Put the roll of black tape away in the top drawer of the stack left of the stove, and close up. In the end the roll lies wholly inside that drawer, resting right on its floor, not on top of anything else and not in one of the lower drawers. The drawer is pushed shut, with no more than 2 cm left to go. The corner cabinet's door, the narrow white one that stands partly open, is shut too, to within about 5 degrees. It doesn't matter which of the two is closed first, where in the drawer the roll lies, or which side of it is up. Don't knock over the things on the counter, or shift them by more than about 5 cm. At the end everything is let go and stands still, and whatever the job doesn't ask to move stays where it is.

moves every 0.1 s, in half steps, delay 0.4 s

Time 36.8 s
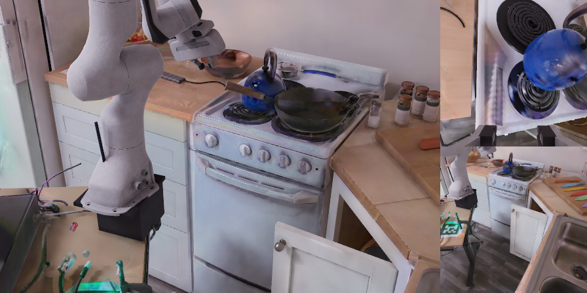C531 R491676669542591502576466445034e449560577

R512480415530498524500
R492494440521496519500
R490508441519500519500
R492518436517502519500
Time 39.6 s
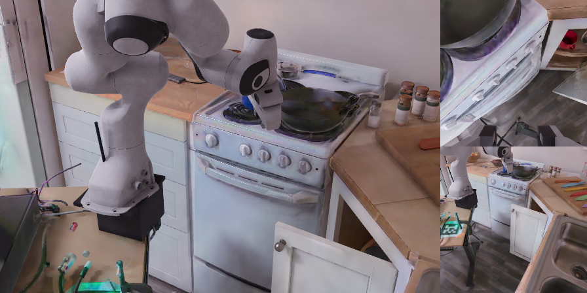C531 R529690596505597524529521407034e458580513

R493552458500500504500
R488544477
R490544477500496504500
R492546474500494502500
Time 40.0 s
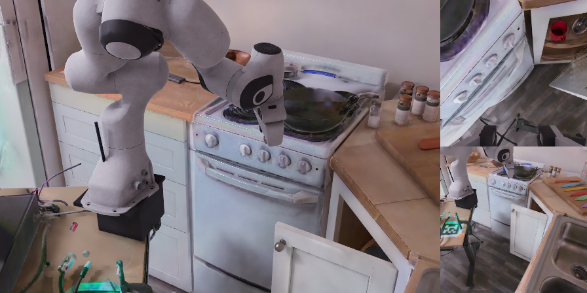C531 R532697585503597523521522405034e458582511

R496552466500494502500
R493544482502492502500
R493546482502490500500
R497548480502488500500
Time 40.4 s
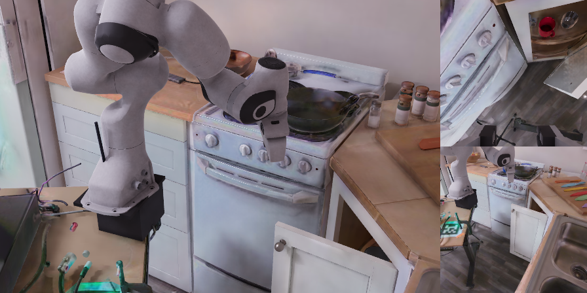C531 R534703574503598521515520403034e458584510

R498554474502488498500
R495546490506488500500
R495548490506484498500
R499550490506480494500
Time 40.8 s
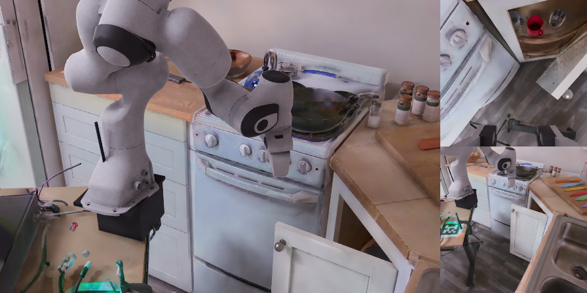C531 R536708564503598518513517402034e458585508

R503556482505478492500
R500552498510480495500
R500554498510478493500
R504558496509474489500
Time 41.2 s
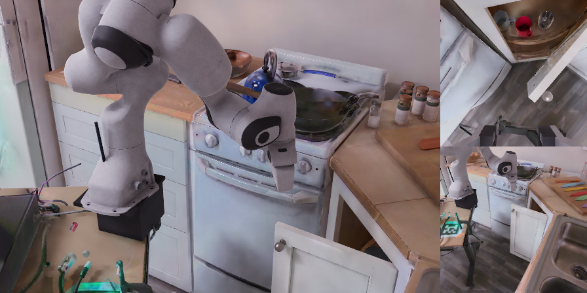C531 R538713553505599513514513402034e459587507

R507562485507472487500
R502556502507476491500
R506558500507476489500
R510560497507472487500
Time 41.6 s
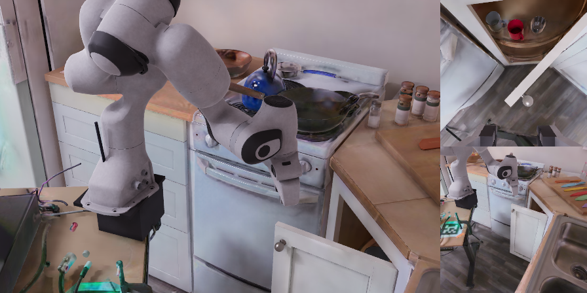C531 R540718542509599510520508402034e459590505

R513564487507470485500
R508558503509474489500
R509572511509476491500
R513584517509476489500
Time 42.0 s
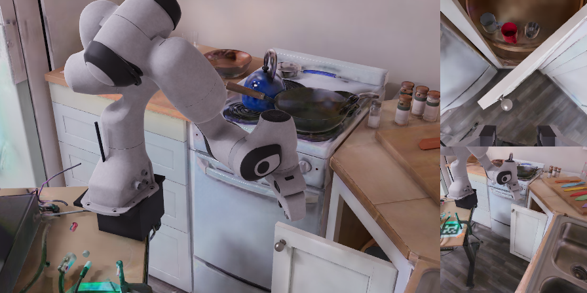C531 R543722531515599508528504404034e458594501

R515594519507476489500
R517610539510480493500
R518622561512484495500e536632462
R517616577514486497500e536628468
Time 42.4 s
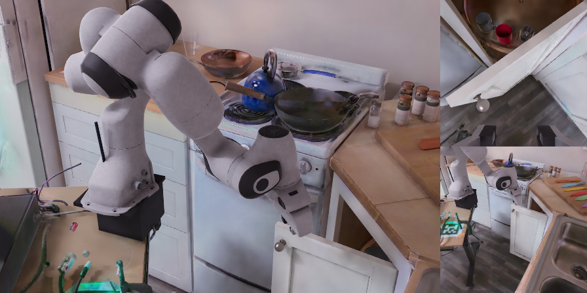C531 R545727521520598506536499407034e458600497

R525604599514490499500
R530590612514494499500
R536568622512496499500
R539550628510498499500
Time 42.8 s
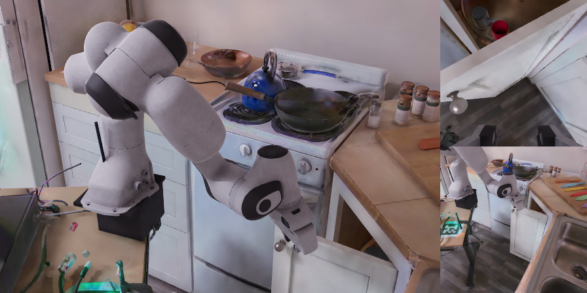C531 R547738517523597506542495409034e460610494

R543538631512502493500
R549528635513506489500
R545526627515506487500
R551526629517508485500e518600497
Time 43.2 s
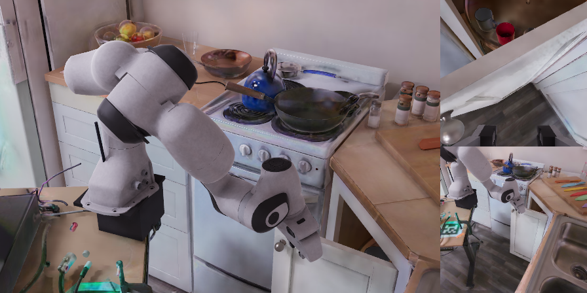C531 R552747524525596509543497410034e465621492

R557528629519510483500e516610497
R554528623519510483500
R560528622521510483500
R566528620519510481500
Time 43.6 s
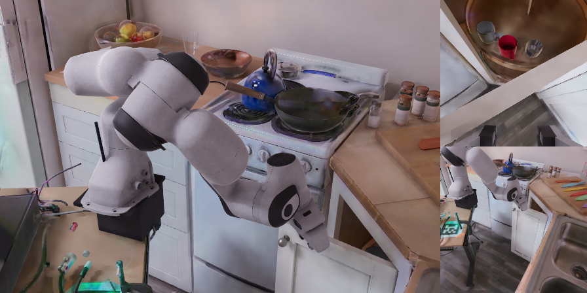C531 R560748534532594509540495409034e471626493

R564526614519510483500
R568524612517510483500e544588529
R567524606517510483500e550576535
R563522600515508485500
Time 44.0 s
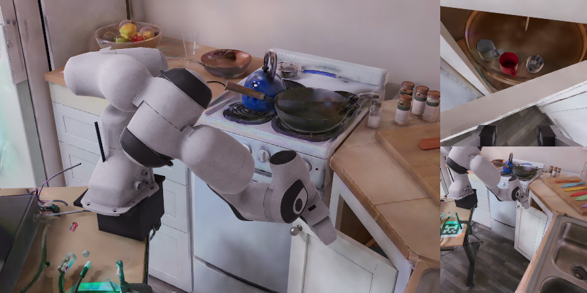C531 R569749543541590511535495406034e473635493

R546518591513504487500
R538516584513504489500
R529518576515502491500e536536532
R523518573515502491500e538528532
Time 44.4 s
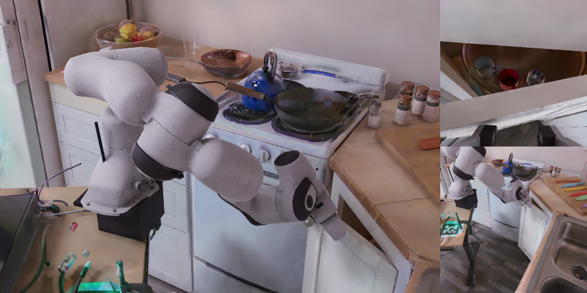C531 R579750550550586511529496404034e477644496

R519518571514502493500
R509520568512500495500
R502520566510498497500
R500522566512498497500e532512528
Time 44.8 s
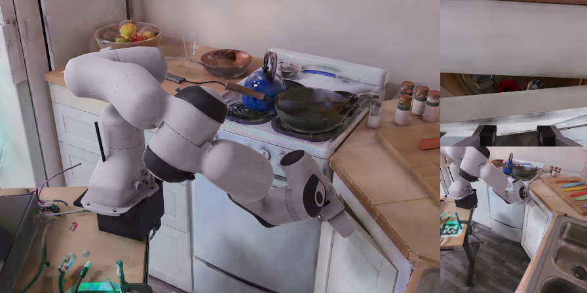C531 R587750554555583511526496403034e482647499

R500522566512498497500e532512530
R500524566512498497500
R498522564510498497500
R492518561510496499500
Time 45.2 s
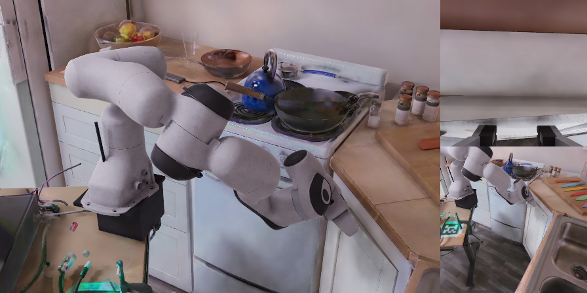C531 R591750555558581510524496403034e486647502

R486520559510496499500e521506519
R482520557510496501500e517508517
R480520555508496501500
R480518555508496501500
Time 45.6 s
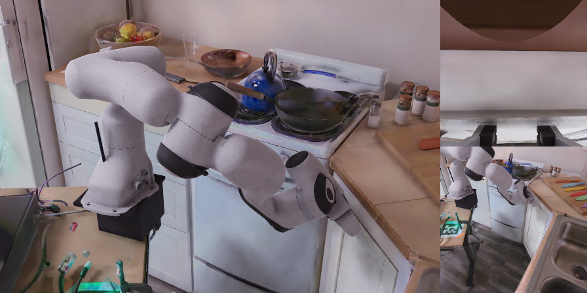C531 R594750557560579511522496403034e488647504

R481516549506496502500
R484512535
R489506519
R492502505
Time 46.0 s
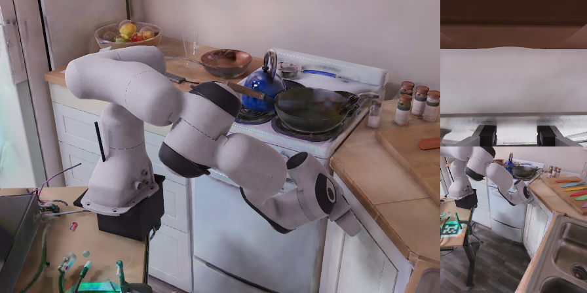C531 R594751558560579512522498403034e489647505

R494500496
R496500496
R496500496
R498500496
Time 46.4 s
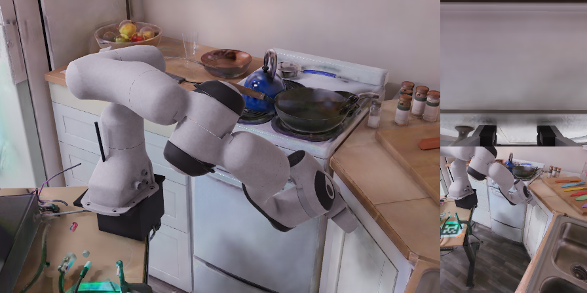C531 R592752564560579514524500403034e491647507

hold
hold
R502496502
R502496504
R502496504
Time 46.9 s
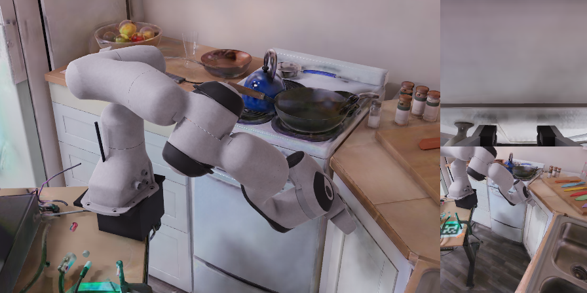C531 R591753563559579515524500403034e491648506

hold
hold
hold
hold
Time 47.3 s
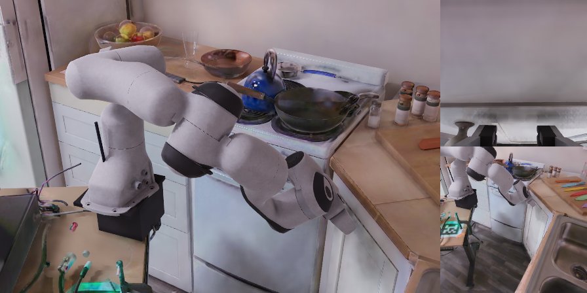C531 R591753564560579515524501403034e490648506

R473492492498500500540
R445484486498500500540
R443482484498500502529
R428458477500502502508
R420436473
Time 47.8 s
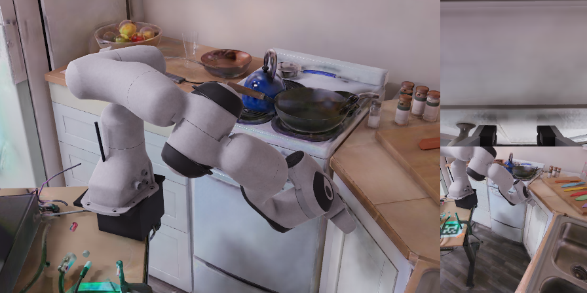C531 R591752564560579515524501403041e490648506

R418404473
R416382472492502503500
R416368472490502505500
R416366472488502505500e435338480
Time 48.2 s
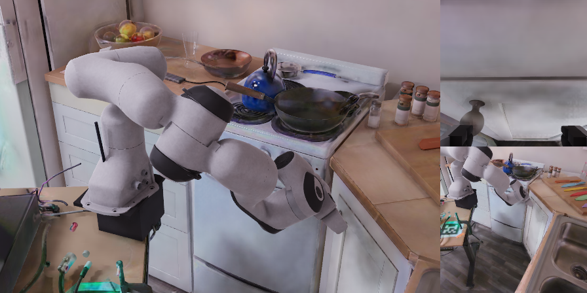C531 R584750563560578518525503403075e484646500

R432406476491504509500e455370493
R449448481491506511500
R465486488493506511500
R480504493493504511500
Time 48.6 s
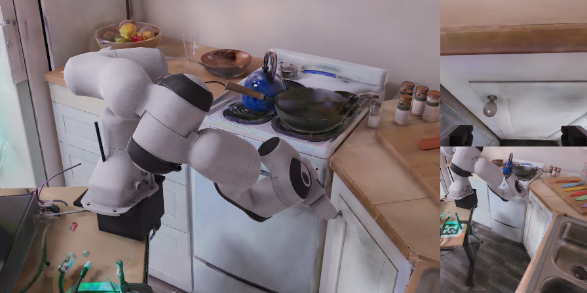C531 R575734560562576520526503404075e473636494

R488508497495506508500
R490506495497506508500
R492504495497504508500
R494502494496502506500
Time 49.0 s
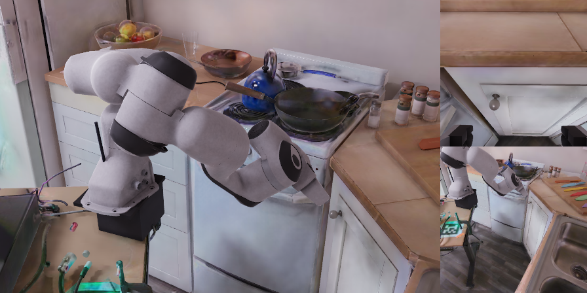C531 R569724558562576518526501403075e467626491

R496502494
hold
hold
hold
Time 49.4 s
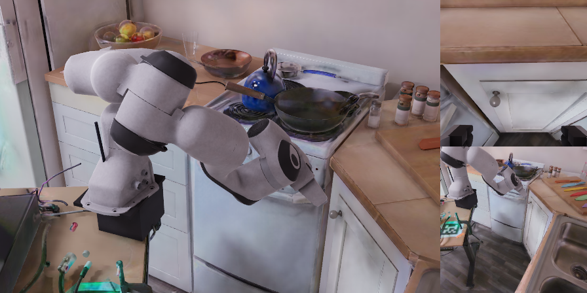C531 R568725558561578516524502403075e467625492

hold
hold
hold
hold
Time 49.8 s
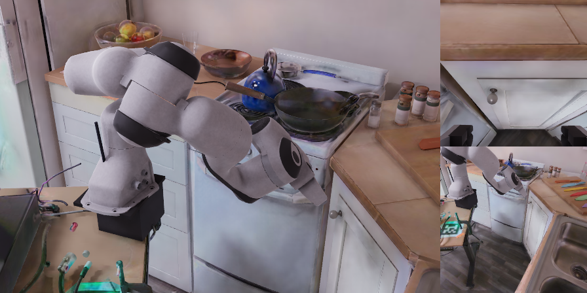C531 R568725557560579514524499403075e469621493

hold
hold
hold
hold
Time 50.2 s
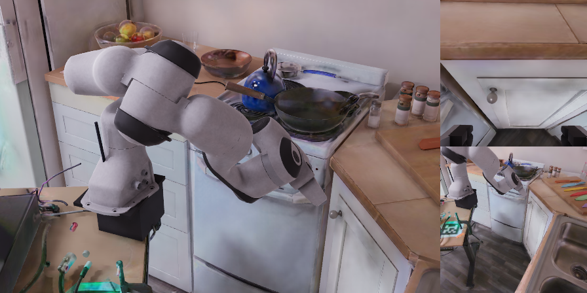C531 R567725557559579514524499403075e469621494

hold
hold
hold
hold
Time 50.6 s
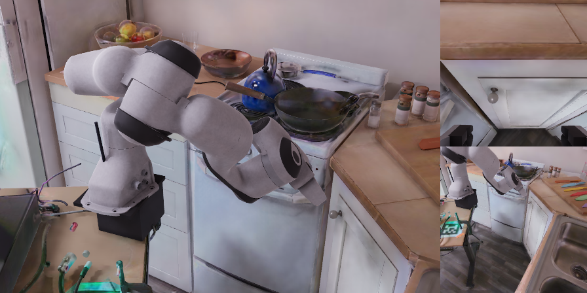C531 R567725558559579514524500403075e469621494

hold
hold
hold
hold
hold
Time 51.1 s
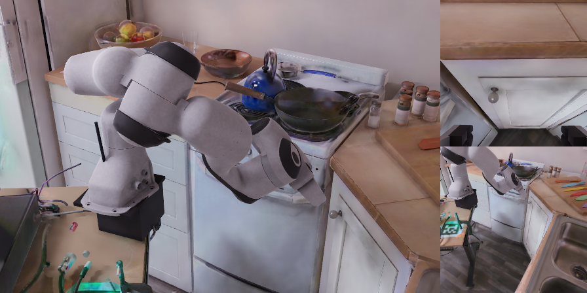C531 R567725558559579515524500403075e469621493

done
